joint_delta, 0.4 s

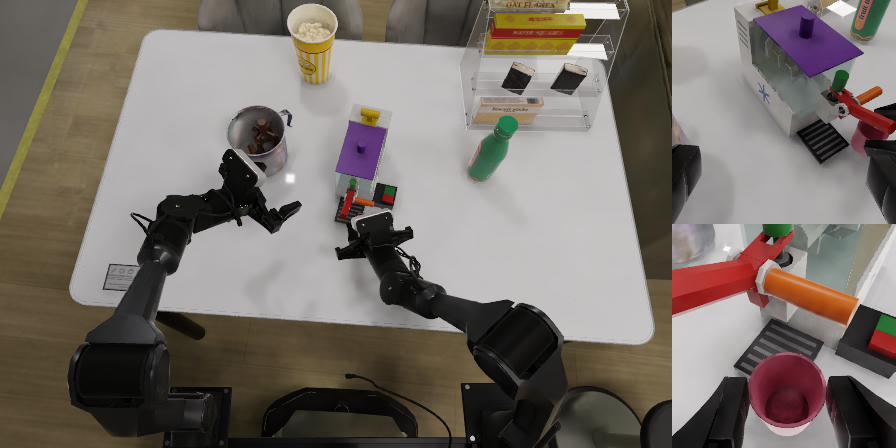R joints 43 113 -55 49 -30 -29, 385 -8 69, 78 30 -55, 35 -94 -2, 40. L joints 0 95 -62 -71 45 93, 399 167 201, 58 -62 -53, -73 -69 0, 89. Camera 13 40 978, 38 1 -92, 6 -100 1

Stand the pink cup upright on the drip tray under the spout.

R503517496490494505486 L500500500500500500501
